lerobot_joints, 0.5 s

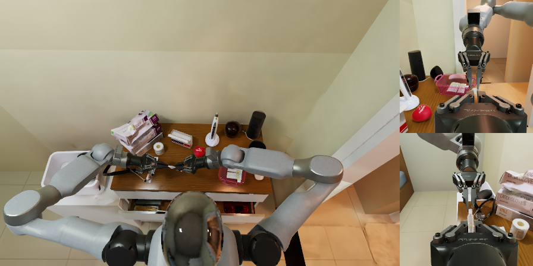R joints -139 -45 93 118 85 -8 -18, 366 103 201, 5 89 -46, 100 -6 0, 12. L joints 118 14 -59 -103 -79 -16 64, 368 137 212, -4 -96 -26, -100 4 -1, 8. Camera -94 -10 1179, 56 -1 -83, 1 -100 1
{"right_j1.pos": -139.2, "right_j2.pos": -45.1, "right_j3.pos": 92.7, "right_j4.pos": 118.2, "right_j5.pos": 84.8, "right_j6.pos": -8.0, "right_j7.pos": -17.8, "right_grip.pos": 12, "left_j1.pos": 117.6, "left_j2.pos": 13.9, "left_j3.pos": -59.1, "left_j4.pos": -102.6, "left_j5.pos": -78.6, "left_j6.pos": -16.3, "left_j7.pos": 64.4, "left_grip.pos": 7}

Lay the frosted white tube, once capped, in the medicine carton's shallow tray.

{"right_j1.pos": -139.4, "right_j2.pos": -45.2, "right_j3.pos": 92.7, "right_j4.pos": 118.2, "right_j5.pos": 84.7, "right_j6.pos": -8.0, "right_j7.pos": -17.9, "right_grip.pos": 0, "left_j1.pos": 119.7, "left_j2.pos": 15.7, "left_j3.pos": -59.2, "left_j4.pos": -103.3, "left_j5.pos": -78.7, "left_j6.pos": -18.0, "left_j7.pos": 61.7, "left_grip.pos": 0}
